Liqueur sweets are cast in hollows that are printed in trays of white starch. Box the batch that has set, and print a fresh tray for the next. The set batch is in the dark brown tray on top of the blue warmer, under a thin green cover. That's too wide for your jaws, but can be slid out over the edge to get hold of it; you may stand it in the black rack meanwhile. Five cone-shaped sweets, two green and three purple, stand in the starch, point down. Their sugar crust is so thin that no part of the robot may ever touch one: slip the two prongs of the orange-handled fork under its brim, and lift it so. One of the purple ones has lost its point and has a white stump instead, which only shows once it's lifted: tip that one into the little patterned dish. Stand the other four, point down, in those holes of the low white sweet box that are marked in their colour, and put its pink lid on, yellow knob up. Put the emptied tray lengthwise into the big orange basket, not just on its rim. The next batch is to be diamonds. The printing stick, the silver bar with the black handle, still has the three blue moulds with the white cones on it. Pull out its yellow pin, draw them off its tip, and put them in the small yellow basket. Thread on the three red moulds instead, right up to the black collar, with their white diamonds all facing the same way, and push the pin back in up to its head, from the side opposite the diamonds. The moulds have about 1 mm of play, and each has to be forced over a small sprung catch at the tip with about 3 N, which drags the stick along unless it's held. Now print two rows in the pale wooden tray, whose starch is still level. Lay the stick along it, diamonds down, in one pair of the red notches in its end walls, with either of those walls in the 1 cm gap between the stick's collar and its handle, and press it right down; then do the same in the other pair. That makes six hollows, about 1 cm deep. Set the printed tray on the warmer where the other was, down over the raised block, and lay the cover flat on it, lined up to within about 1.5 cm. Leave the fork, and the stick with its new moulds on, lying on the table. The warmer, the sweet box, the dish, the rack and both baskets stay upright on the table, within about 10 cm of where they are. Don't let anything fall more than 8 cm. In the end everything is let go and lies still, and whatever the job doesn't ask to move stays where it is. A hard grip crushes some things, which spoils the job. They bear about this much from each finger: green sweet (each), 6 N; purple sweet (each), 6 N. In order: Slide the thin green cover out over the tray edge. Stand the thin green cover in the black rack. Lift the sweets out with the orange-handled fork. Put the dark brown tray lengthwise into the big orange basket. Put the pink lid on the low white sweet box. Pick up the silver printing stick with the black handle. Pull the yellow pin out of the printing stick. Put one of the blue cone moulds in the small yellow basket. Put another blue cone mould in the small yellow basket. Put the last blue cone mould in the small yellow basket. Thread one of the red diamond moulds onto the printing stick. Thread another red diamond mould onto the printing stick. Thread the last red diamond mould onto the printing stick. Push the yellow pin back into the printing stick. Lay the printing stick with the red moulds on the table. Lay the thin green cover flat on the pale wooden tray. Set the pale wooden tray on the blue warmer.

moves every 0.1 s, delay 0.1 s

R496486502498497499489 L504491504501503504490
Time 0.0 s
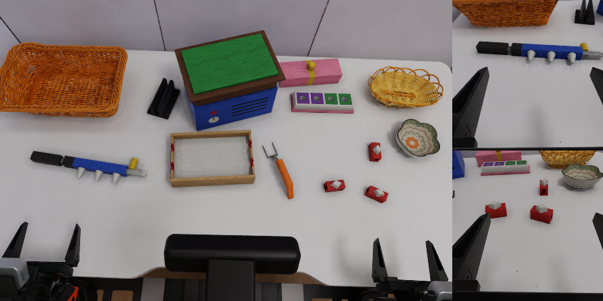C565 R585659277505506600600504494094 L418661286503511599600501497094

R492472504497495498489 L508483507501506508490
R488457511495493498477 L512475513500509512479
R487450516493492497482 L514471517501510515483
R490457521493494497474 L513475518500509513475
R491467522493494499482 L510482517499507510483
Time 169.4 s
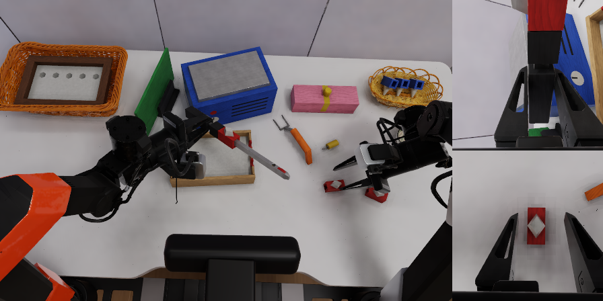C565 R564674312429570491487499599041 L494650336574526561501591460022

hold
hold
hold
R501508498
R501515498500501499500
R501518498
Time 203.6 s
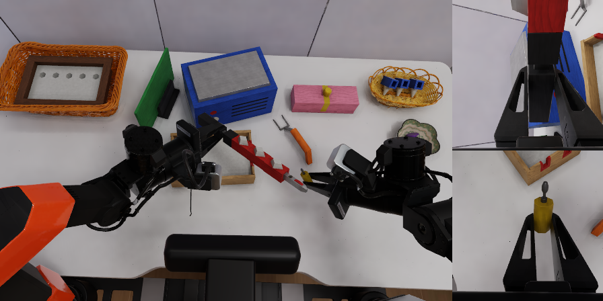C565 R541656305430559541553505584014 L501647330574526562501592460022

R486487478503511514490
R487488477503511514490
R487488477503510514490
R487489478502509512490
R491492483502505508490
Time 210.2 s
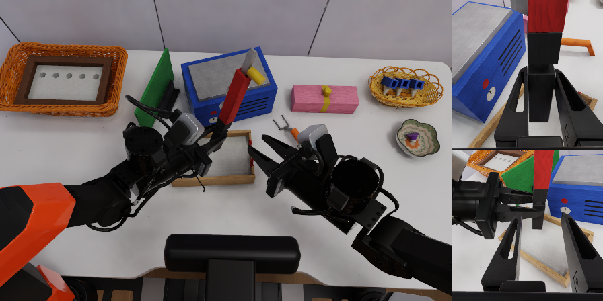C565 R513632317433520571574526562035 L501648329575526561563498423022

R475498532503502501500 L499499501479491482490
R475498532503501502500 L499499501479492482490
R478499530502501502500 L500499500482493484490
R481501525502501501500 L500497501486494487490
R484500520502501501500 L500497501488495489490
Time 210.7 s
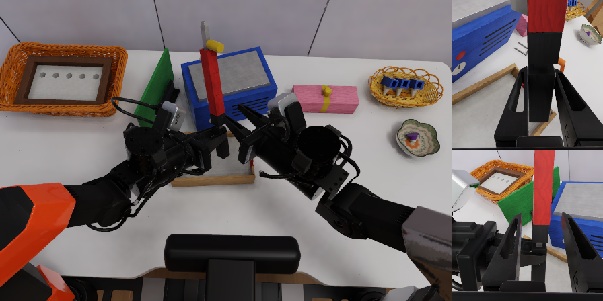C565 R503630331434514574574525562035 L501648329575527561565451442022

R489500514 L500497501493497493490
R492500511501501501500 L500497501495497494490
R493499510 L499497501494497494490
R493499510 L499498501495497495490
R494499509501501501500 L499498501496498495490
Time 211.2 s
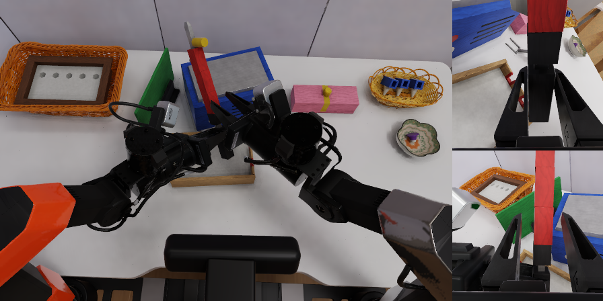C565 R498629337434512574574525562035 L501648329575527561560434455022

R495500508 L499497501496498496490
R495500507 L499498501496498496490
R495498507 L499498501496498496490
R496499507501500501500 L499497501497498496490
R498500505 L499497501
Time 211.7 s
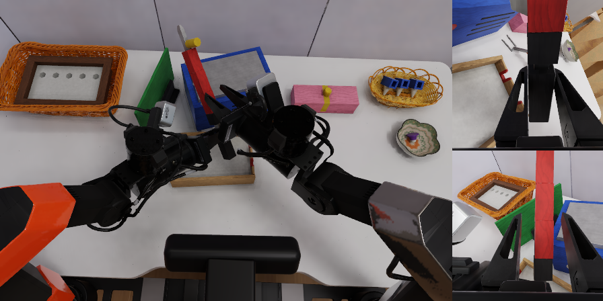C565 R495628340434510575574525562035 L501648329575527561556426463022

R500501503 L499497501
L499497501
L499498501
L499498502
L500498501
L500498501
hold
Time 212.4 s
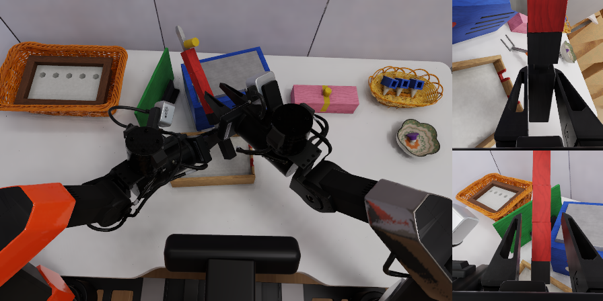C565 R495629341435510575574525562035 L501648329575526561556425464022

hold
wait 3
R494503506499500499500
R489506511498500498500
R488510512497499498500
R489511510498499498500
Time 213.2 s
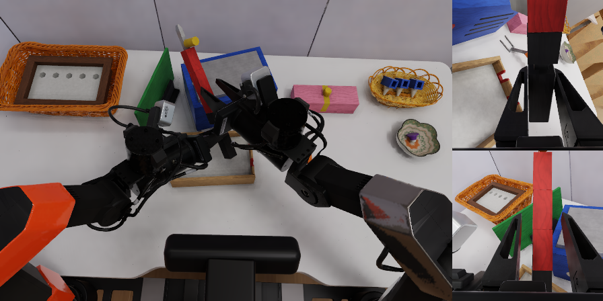C565 R492629344434511574574525562035 L501648329575526561556425464022

R493509508
R494506506
R494504506
R494503506
R495504506
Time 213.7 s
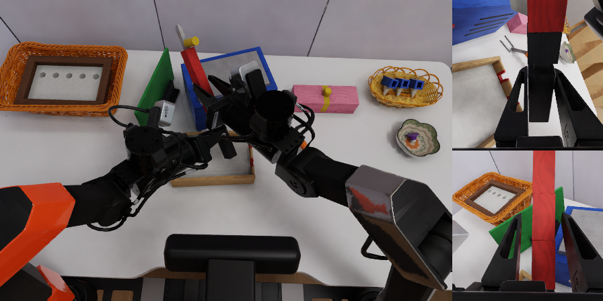C565 R490631347434512574574525562035 L501648329575526561556425464022

R495504505
R496504504
R497503502
R499503501
R500502500499500499464
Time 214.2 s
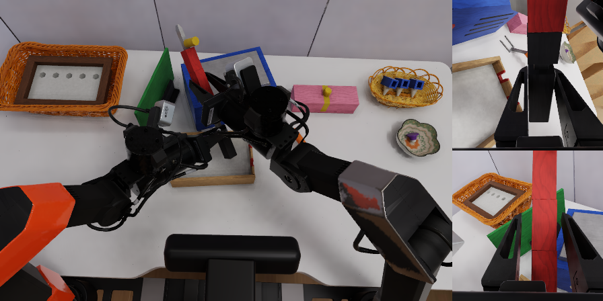C565 R488631349434512574574525562035 L501648329575526561556425464022

R500501500499500499464
R500501500499500499479
R500500500500500500481
R500501499500500500481
R500501499500500500481
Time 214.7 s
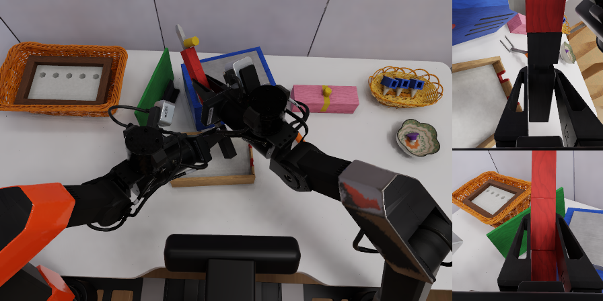C565 R488632349434513574574525562020 L501648330575526561556425464022

hold
hold
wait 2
L500500500500500500525
L500500499500500501525
L500500499500500501519
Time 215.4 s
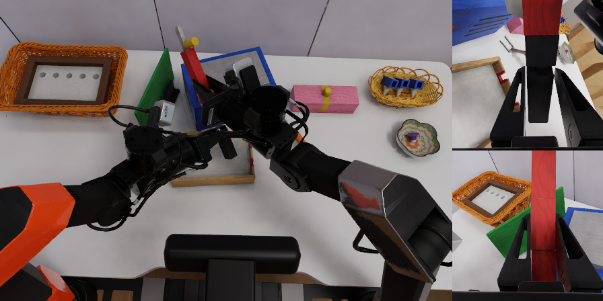C565 R488632349434513574575525562020 L501647330575526561555425463034

R500497501 L499502500
R500495501 L499504500
R500496500 L500503499
R500497500 L500503499
R500498500 L490499493
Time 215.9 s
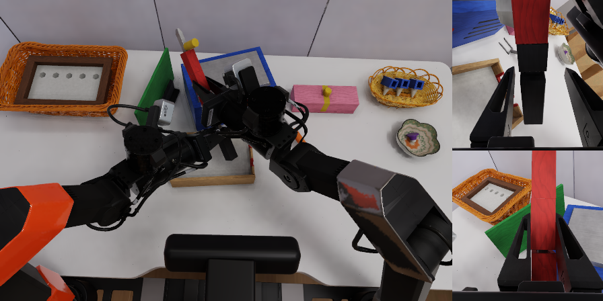C565 R488633349434514574575525562020 L501647330575525561556425463045

L481496485
R501502497500497498490 L472492482502500503500
R501507493500493495490 L466490483503501505500
R503508495499495495490 L474491488502501503500
R504513494499493494490 L472492497505500506500
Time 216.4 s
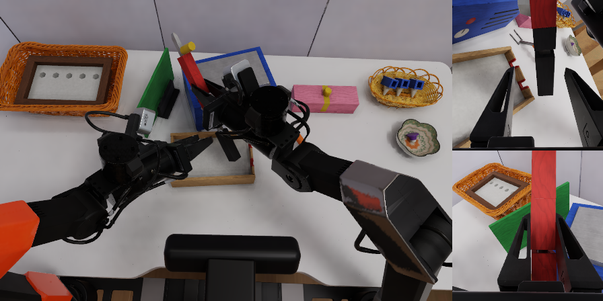C565 R487634347430516570572522566020 L491645324574529561560429462045

R503518489499489491490 L467496503507501512500
R504516492498493493490 L473497503504500509500
R504516492498492493490 L474495503505500509500
R504517489500488491490 L468496505507502513500
R505515493499492493490 L474496504505501509500
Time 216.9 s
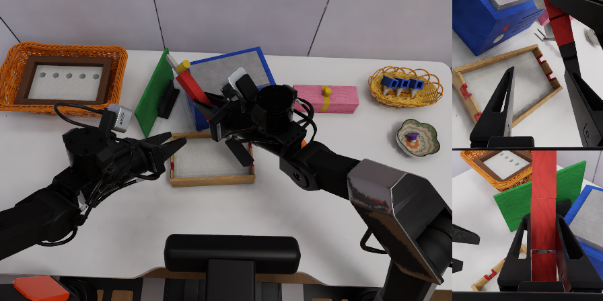C565 R488640342422525557561514578020 L477646325569537563571446454045

R504517493498493492490 L473494505505500509500
R502519489499489490490 L468497505507501513500
R502515493498492493490 L474496504505500509500
R504514494498492493490 L475496504505500509500
R503519490499489491490 L468497505507501513500
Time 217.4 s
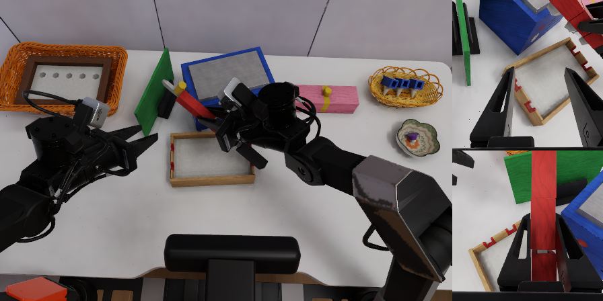C565 R489647338418537544549507587020 L463645328562543566579466448045

R503516493499492493490 L474497504505500510500
R503517493498492493490 L474496504505500510500
R503520490498489491490 L469497505506502513500
R503516492498492493490 L474497505504500509500
R503518492498491492490 L479497504504499507500
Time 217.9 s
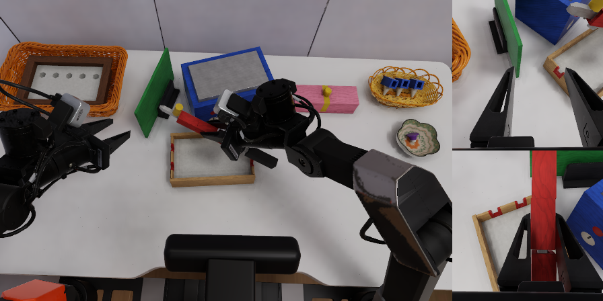C565 R490655333417548529533502594020 L449645330553549569582490444045

R503521488499488490490 L478498504505501509500
R503524486498487488490 L485498502503500505500
R502524486497487489490 L495498501
R501517490497491493490
R501515492498493494490
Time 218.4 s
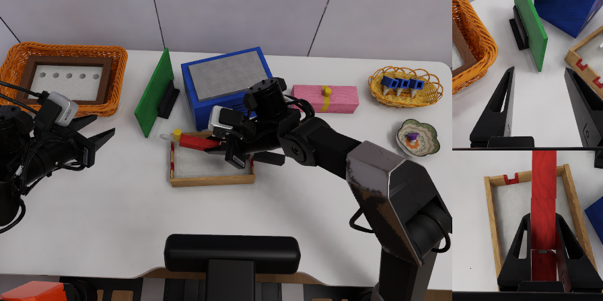C565 R491663327422561512513498599020 L443645332549550571582500443045

R501515492498493493490
R501514492497493494490
R501512493498494495490
R501509494498496496490
R500509495498497496490
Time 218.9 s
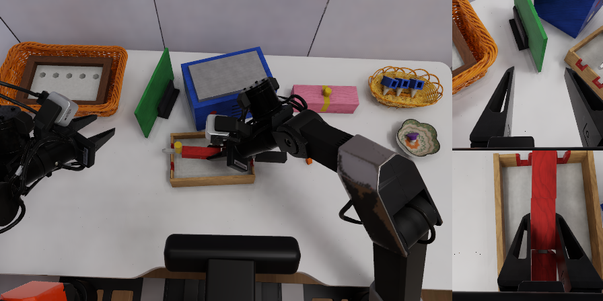C565 R492668324427568503502498600020 L443645332549550572582500443045

R500509494499496496490
R501510494499495496490
R501510493498495495490
R501508496498498497490
R500505497
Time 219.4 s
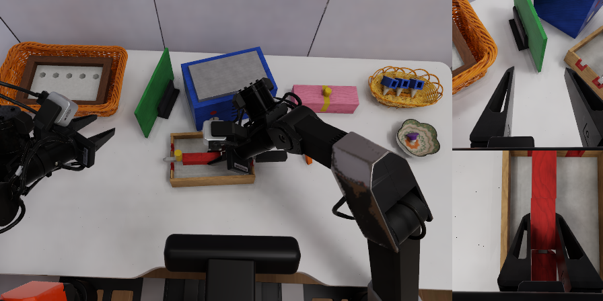C565 R493670323430572498495499600020 L443645332549550572582500443045

R500504498
R500503498
R500502498
R500503498
R500503498
R500502499
hold
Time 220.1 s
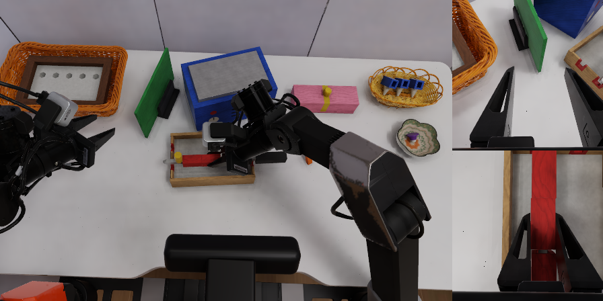C565 R493671322431572497495499600020 L443645332549550572582500443045

hold
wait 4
R500502499499500499490
R500505498
R500508498
R501509498
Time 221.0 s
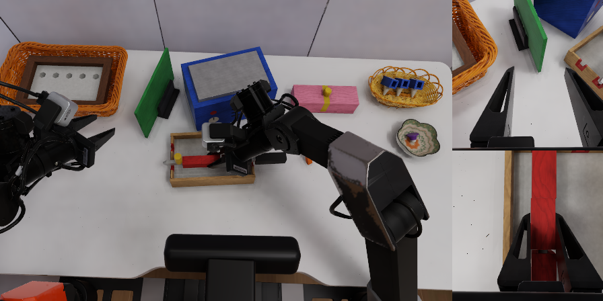C565 R492672322431573496495500600020 L443645332549550572582500443045

R501509500
R500505500
R500502501
hold
hold
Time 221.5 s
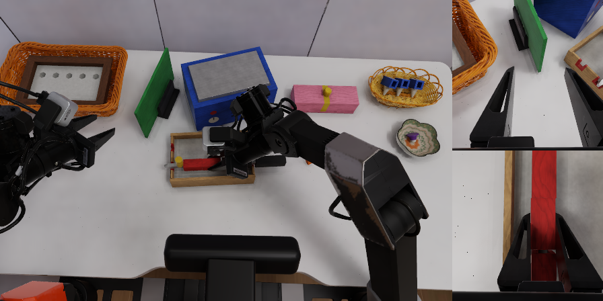C565 R493675321432573496495501600020 L443645332549550572582500443045

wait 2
R500504500500501498490
R500507500
R500507499500499498490
R500508499500499497490
R500510499500500496490
R500512498499500496490
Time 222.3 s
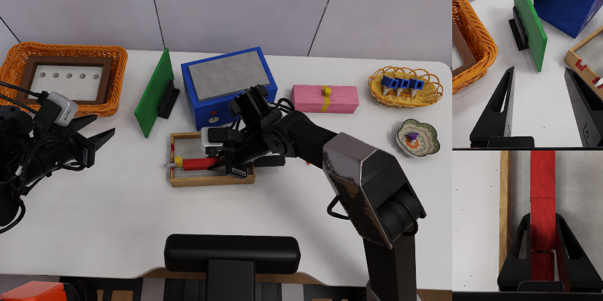C565 R492676322433574497495499600020 L443645332549550572582500443045

R501511498498500497490
R501508498
R501507498
R501506498
R501506498
R501506498
R501505498
R501505498
R501504498
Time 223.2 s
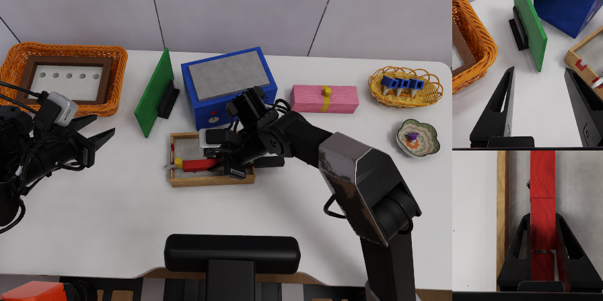C565 R492678322435576497495500600020 L443645332549550572582500443045

R501503498
R501503498
R501503498
R501503498
R501503498
R501503499
R501502499
R501503499
R501503499
R501502499
R501502499
R501503499
R501501499499500505490
R501500500499501511490
R502501500499501508490
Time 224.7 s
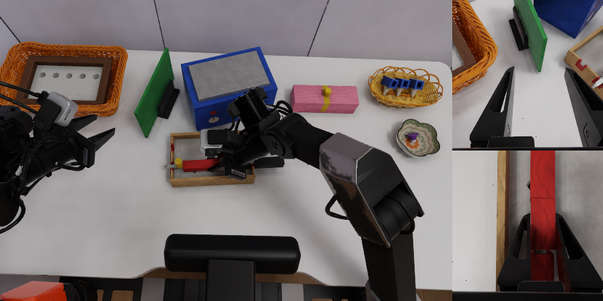C565 R492678322431572497495500600020 L443645332549550572582500443045

hold
hold
hold
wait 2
R501494500499499499490
R500487499500499498490
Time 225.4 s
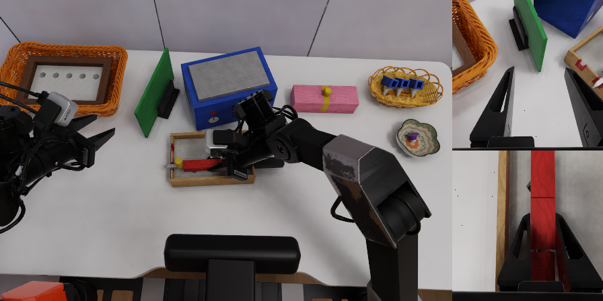C565 R492678322428570497496500600020 L443645332549550572582500443045

R500481500
R498474501
R497469503502500503490
R496465505503500504490
R495472515504500504490
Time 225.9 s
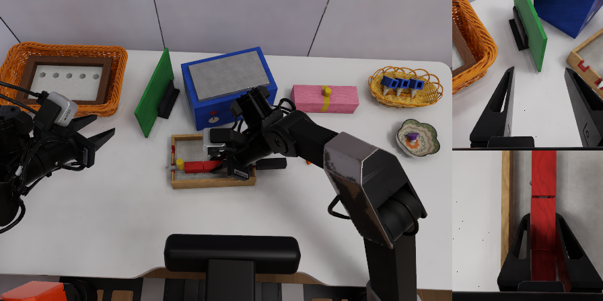C565 R494676320434575494496504600020 L443645332549550572582500443045

R495480523505500504490
R495488526505500504490
R498491520503501503490
R498489517503501503490
R497487517504501504490
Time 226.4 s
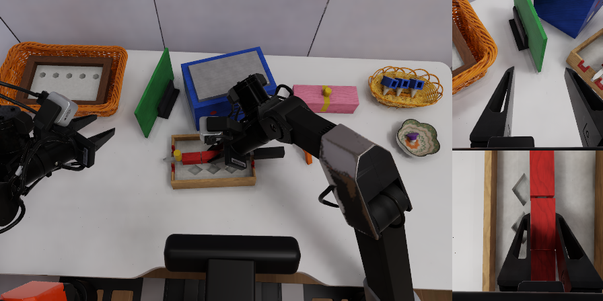C565 R492674325434575494495504600020 L443645332549550572582500443045

R497488517504501504490
R498488516504500504490
R498488515504500503490
R498489516504501503490
R498489516504501503490
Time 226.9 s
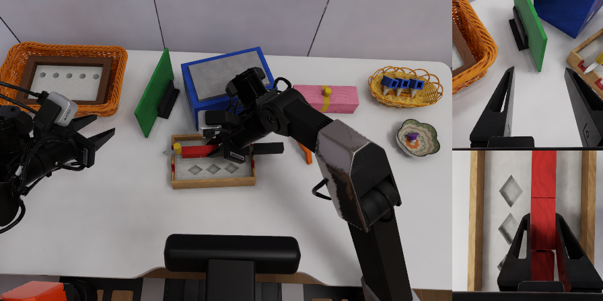C565 R492674329434575494494503600020 L443645332549550572582500443045

R499489514504501503490
R499489511504501504490
R499488509503501504490
R499488509503501504490
R500488508503501503490
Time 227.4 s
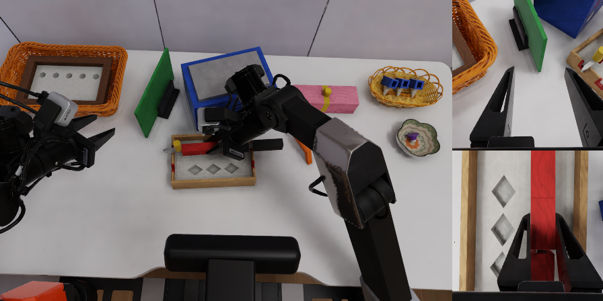C565 R492674331434575494494503600020 L443645332549550572582500443045

R500488508504501503490
R499490506503500503490
R499491503502500503490
R499492502
R500495501
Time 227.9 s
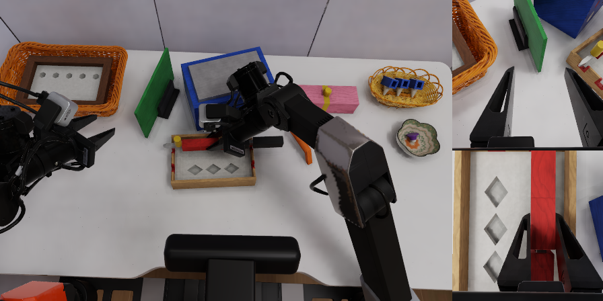C565 R492673333433574497495500600020 L443645332549550572582500443045

R500498500
hold
hold
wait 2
R502501498499500500490
R504502496498499500490
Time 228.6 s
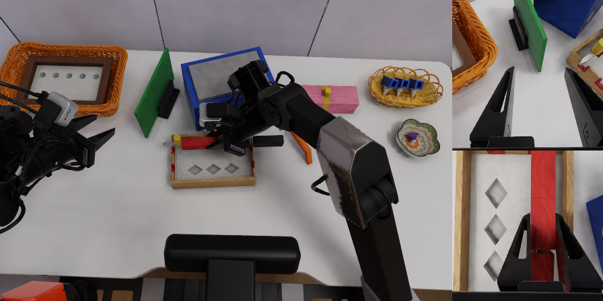C565 R492672333433574497495500600020 L443645332549550572582500443045

R504501497
R502504499
R501507499
R500508499
R500505500
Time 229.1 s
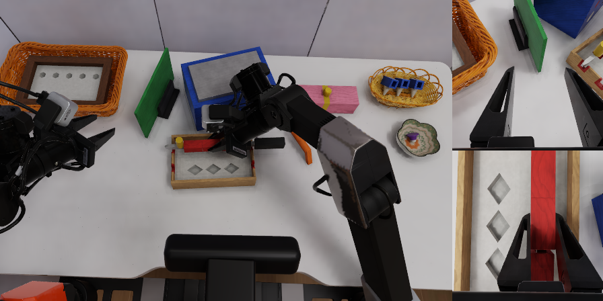C565 R493674332432574495495501600020 L443645332549550572582500443045

R500502500
hold
hold
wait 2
R499505500500500499490
R499509499500500498490
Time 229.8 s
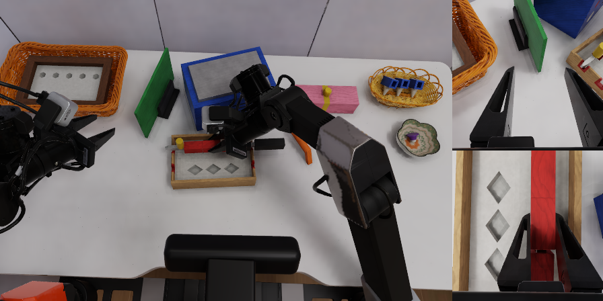C565 R493674332432574495495501600020 L443645332549550572582500443045

R499511499500500497490
R499509498
R499508499500500497490
R500510499500500496490
R500513498499500496490
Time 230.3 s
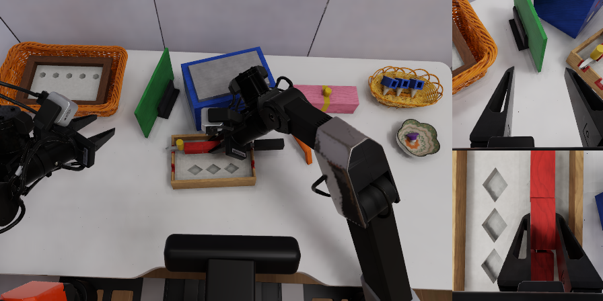C565 R493676332434575496495501600020 L443645332549550572582500443045

R500512498499500496490
R500510499499500497490
R500507499
R500507499
R501507499
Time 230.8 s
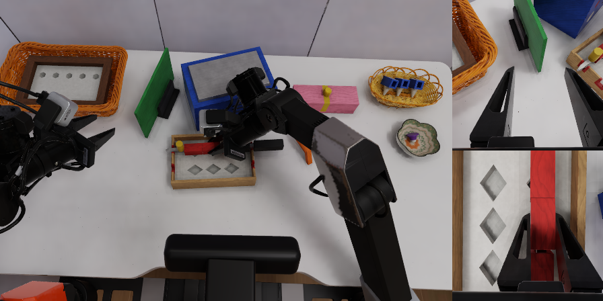C565 R493678332435576496495501600020 L443645332549550572582500443045

R501507499
R500506499
R500505499
R500505499
R501504499
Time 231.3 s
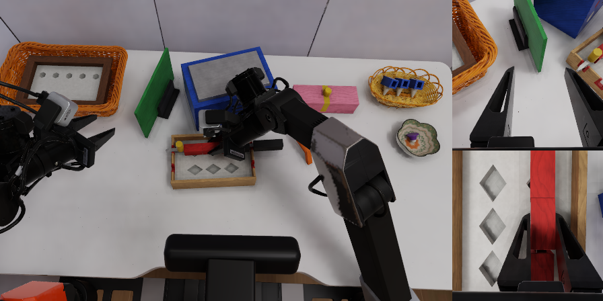C565 R492678332436576496495501600020 L443645332549550572582500443045

R501504499
R501504499
R501504499
R501503499
R501503499
R501503499
R501503499
R501503499
R501503499
R501503499
R501502500499500505490 L507512506501495499489
R502501501498501510490 L515523511503489498489
R503501500498501508490 L514522505501494499494
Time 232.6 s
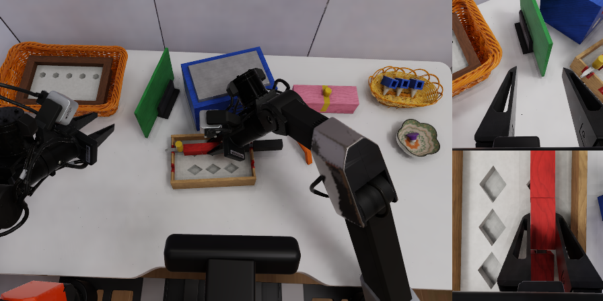C565 R492678332432573496494500600020 L443645334545547576586500450038

R503500500 L515526505500495499491
R502501500 L516526511503490498491
L521535511502489499495
L521540511501489499500
L515528506500495500500
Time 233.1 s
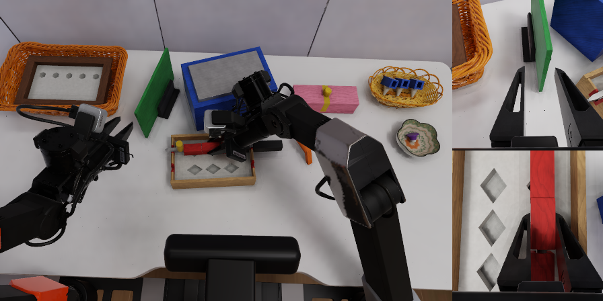C565 R492678332429570496495500600020 L450656339531539587594499467026

L507519500497500501500
R501494499499500499490 L501507499
R500487498499499498490
R501482498
R500476500
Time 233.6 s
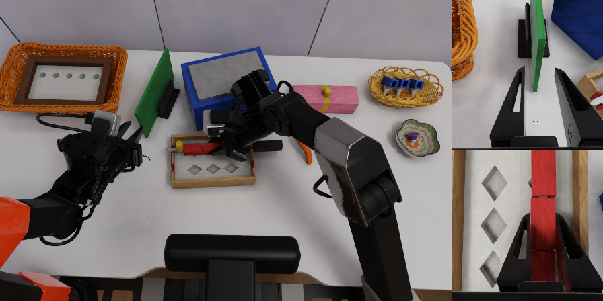C565 R493678332432573495495503600020 L453661340529540587595499469026

R498471501502500502490
R498467501502500503490
R509470498503503504490
R522474496503508504490
R532474490502510503490
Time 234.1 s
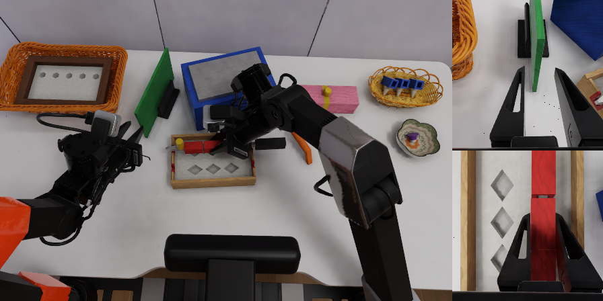C565 R495674331434575496498504600020 L453661340529540587595498469026

R536470490503511504490
R533470489504510504490
R534471488504510504490
R536473489504511503490
R534473490504511504490
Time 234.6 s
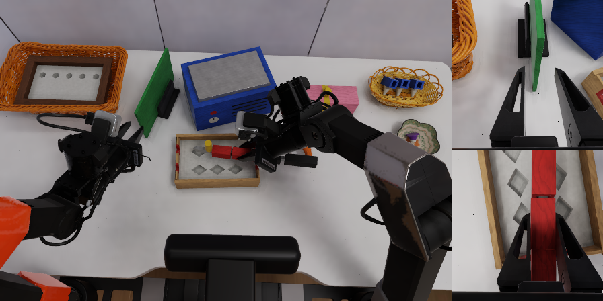C565 R511670325435576507517505598020 L453661340529540587595499469026

R533477489505510504490
R534482489505511503490
R532485489504510503490
R530490489504509504490
R531495490504510503490
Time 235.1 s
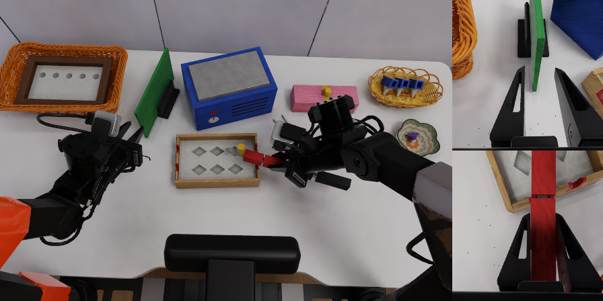C565 R528669319438576520535503594020 L453661340529540587595499469026

R531499489503510503490
R531499490504510503490
R531500490504510502490
R530500490504510502490
R529502491504510503490
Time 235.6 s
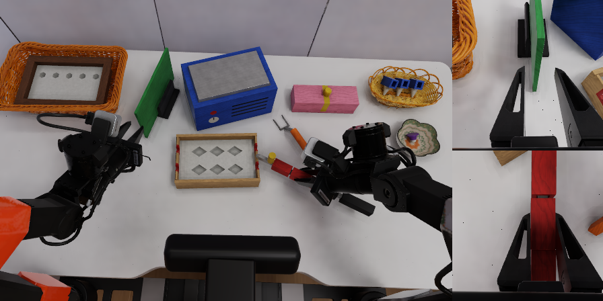C565 R543674313443576531551503586020 L453661340529540587595499469026

R529506491504509503490
R519502494504506502490
R508501498504503502490
R502501502504501502490
R500502502503500502490
